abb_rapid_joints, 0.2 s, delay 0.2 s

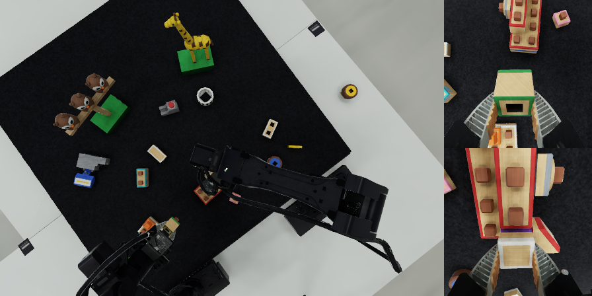R joints 39 107 76 -58 0 -59, 267 -59 86, -1 1 -100, 99 12 -1, 31. L joints 6 70 54 -66 35 80, 221 188 169, 15 -55 -82, -97 -22 -3, 31. Camera 294 -49 833, 5 -3 -100, -57 -82 0
T_ROB_R: MoveAbsJ [38.9,107.3,75.6,-58.3,-0.2,-59.4], vmax, fine, tool0;
T_ROB_R: g_MoveTo 30.6;
T_ROB_L: MoveAbsJ [5.6,70.4,54.3,-66.0,34.8,79.7], vmax, fine, tool0;
T_ROB_L: g_MoveTo 30.8;

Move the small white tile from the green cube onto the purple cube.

T_ROB_R: MoveAbsJ [38.6,107.6,74.0,-57.3,-0.4,-59.6], vmax, fine, tool0;
T_ROB_R: g_MoveTo 8.6;
T_ROB_L: g_MoveTo 9.8;
